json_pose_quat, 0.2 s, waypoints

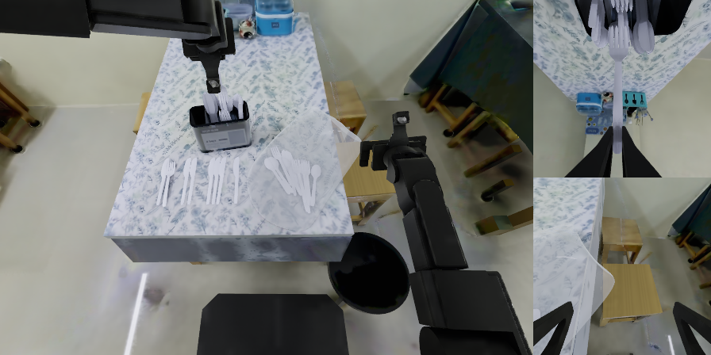R 615 -283 155, 85 -10 -52, -1 -98 17, 99. L 746 150 323, 64 8 -76, -12 99 0, 8. Base. Camera 218 25 652, 50 0 -86, 1 -100 0
{"right": {"position": [0.615, -0.283, 0.155], "rotation": [0.078, 0.871, 0.038, 0.484], "gripper": 0.099}, "left": {"position": [0.746, 0.150, 0.323], "rotation": [0.343, -0.057, 0.937, 0.020], "gripper": 0.008}, "base": [0.000, 0.000, 0.000]}

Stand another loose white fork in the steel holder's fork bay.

{"right": {"position": [0.615, -0.283, 0.154]}, "left": {"position": [0.750, 0.147, 0.312], "rotation": [0.341, -0.055, 0.938, 0.019], "gripper": 0.000}}
